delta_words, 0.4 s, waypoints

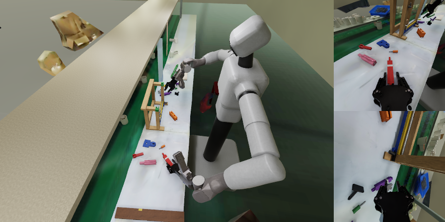R 4 827 1080, -59 79 -20, -77 -62 -18, 32. L 26 886 428, -48 50 72, 83 -1 56, 35. Camera 906, 0 71 70, 100 0 0

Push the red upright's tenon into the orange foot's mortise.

R right 0 tipaway 0 open 1 L left 9 down 4 away 8 tipaway 0 open 1
